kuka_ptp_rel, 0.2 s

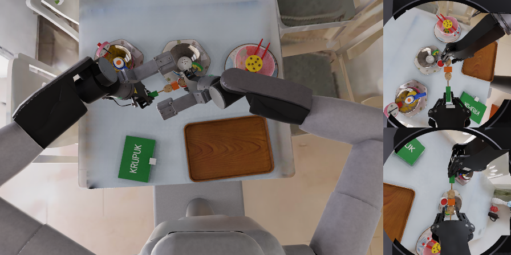R joints 87 32 -96 -101 15 38 43, 470 30 192, 38 37 -85, 80 33 50, 35. L joints -107 50 116 -102 -64 51 -36, 436 143 191, 11 -29 -95, -94 -35 0, 15. Camera 201 25 1012, 15 -1 -99, -6 -100 0

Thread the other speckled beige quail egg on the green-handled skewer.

R: PTP_REL {A1 2.09, A2 1.48, A3 1.01, A4 -2.22, A5 0.88, A6 1.07, A7 1.88}
R: GRIP(35.3)
L: GRIP(0.0)
